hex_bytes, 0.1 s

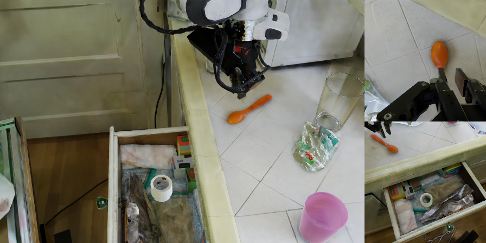R 135 543 630, 6 100 4, -52 0 85, 21. Camera 641, 0 72 70, 100 0 0

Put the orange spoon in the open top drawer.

7C57FE8317FC7F77CFB14
